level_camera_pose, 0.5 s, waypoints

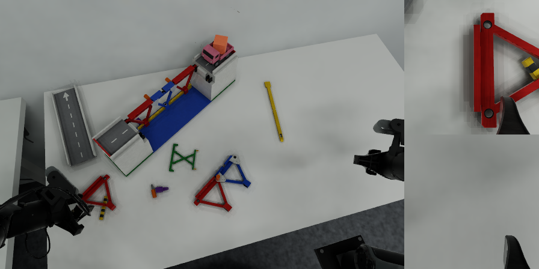R 407 615 219, 7 91 41, 99 0 -16, 29. L -296 685 133, 34 87 35, 77 -4 -64, 38. Camera 740, 0 90 43, 100 0 0
R602654305507591541599500484029 L426671283534587535577496436038

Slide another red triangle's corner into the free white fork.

R602654305507591541599499484030 L425675295532587538578499437037
